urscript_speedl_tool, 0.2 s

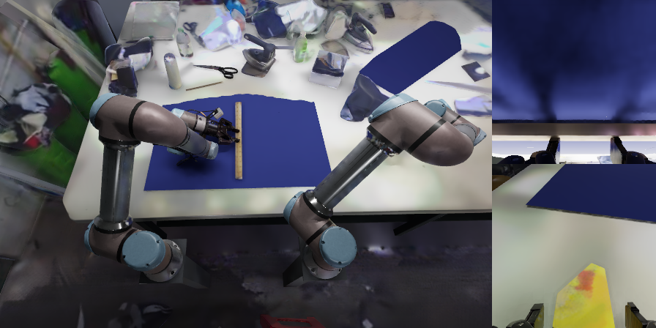R 574 1031 643, -68 70 -20, -28 0 96, 78. L -60 1027 724, 87 49 1, -1 -1 100, 51. Camera 1057, -2 88 48, 100 2 0

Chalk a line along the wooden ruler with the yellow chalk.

speedl(in_tool([-0.005, 0.000, 0.035, 0.00, 0.00, 0.00]), a=5) # right
rq_move(26) # right
speedl(in_tool([0.000, 0.000, 0.000, 0.00, 0.00, 0.00]), a=5) # left
rq_move(108) # left
